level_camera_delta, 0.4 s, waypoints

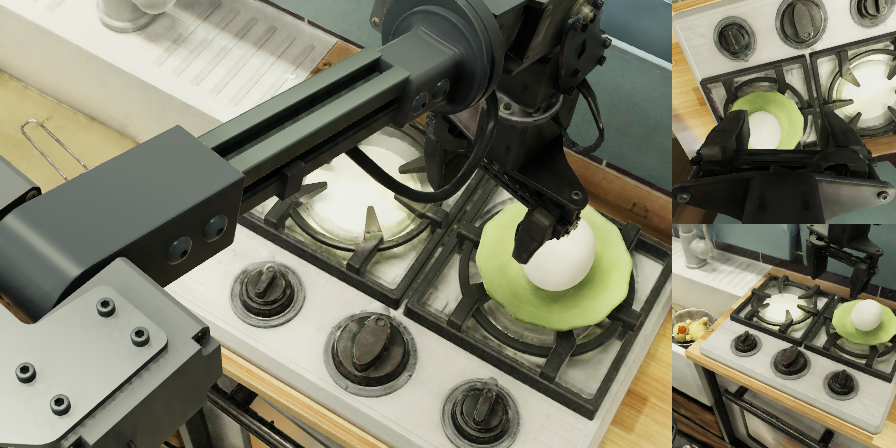R 86 473 314, 0 100 1, -69 -1 72, 56. Camera 598, 0 84 53, 100 0 0

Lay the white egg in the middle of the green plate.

done
